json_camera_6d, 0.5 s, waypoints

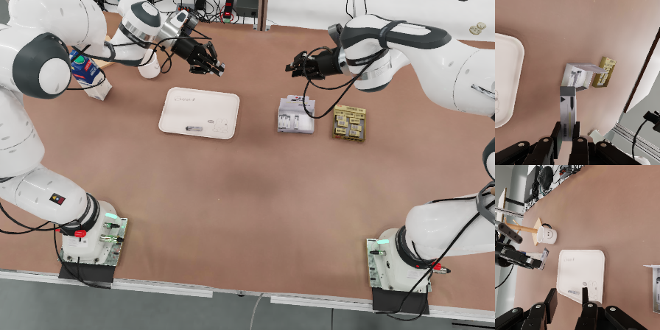R 147 -309 1004, -72 -3 69, 65 28 70, 33. L -101 -333 1083, 79 45 42, 61 -53 -59, 16. Camera 1085, 2 -41 -91
{"right": {"position": [0.147, -0.309, 1.004], "rotation": [0.215, -0.959, 0.183, 0.655, 0.281, 0.702], "gripper": 0.033}, "left": {"position": [-0.101, -0.333, 1.083], "rotation": [0.043, -0.720, 0.693, 0.615, -0.528, -0.586], "gripper": 0.016}}

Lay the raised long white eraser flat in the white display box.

{"right": {"position": [0.100, -0.354, 1.019], "rotation": [0.281, -0.946, 0.162, 0.347, 0.257, 0.902], "gripper": 0.034}, "left": {"position": [-0.043, -0.362, 1.065], "rotation": [0.244, -0.850, 0.467, 0.305, -0.390, -0.869], "gripper": 0.000}}
